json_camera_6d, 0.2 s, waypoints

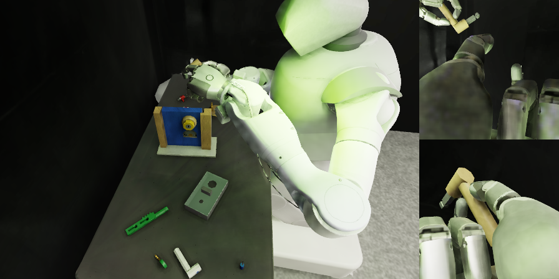R -35 -297 976, -67 -41 -62, 69 -66 -30, 13, tips -47 -81 195, -45 -101 195, -29 -73 101, -9 -76 96, 11 -84 87. L -51 -180 773, -47 -3 88, -80 -40 -44, 42, tips -48 71 197, -48 124 197, -23 80 98, -2 81 92, 15 86 84. Camera 826, 0 -70 -72
{"right": {"position": [-0.035, -0.297, 0.976], "rotation": [0.288, 0.627, -0.724, 0.687, -0.662, -0.300], "gripper": 0.013, "thumb": [-0.047, -0.081, 0.195], "index": [-0.045, -0.101, 0.195], "middle": [-0.029, -0.073, 0.101], "ring": [-0.009, -0.076, 0.096], "little": [0.011, -0.084, 0.087]}, "left": {"position": [-0.051, -0.180, 0.773], "rotation": [-0.368, 0.915, -0.168, -0.805, -0.403, -0.435], "gripper": 0.042, "thumb": [-0.048, 0.071, 0.197], "index": [-0.048, 0.124, 0.197], "middle": [-0.023, 0.080, 0.098], "ring": [-0.002, 0.081, 0.092], "little": [0.015, 0.086, 0.084]}}

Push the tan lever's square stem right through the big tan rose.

{"right": {"position": [-0.036, -0.291, 0.966], "rotation": [0.305, 0.662, -0.684, 0.680, -0.655, -0.330], "gripper": 0.000, "thumb": [-0.047, -0.080, 0.195], "index": [-0.045, -0.101, 0.195], "middle": [-0.029, -0.073, 0.101], "ring": [-0.009, -0.077, 0.096], "little": [0.011, -0.084, 0.087]}, "left": {"position": [-0.048, -0.185, 0.777], "rotation": [-0.385, 0.897, -0.218, -0.785, -0.442, -0.434], "gripper": 0.041, "thumb": [-0.048, 0.071, 0.197], "index": [-0.048, 0.124, 0.197], "middle": [-0.023, 0.080, 0.098], "ring": [-0.002, 0.081, 0.092], "little": [0.015, 0.086, 0.084]}}
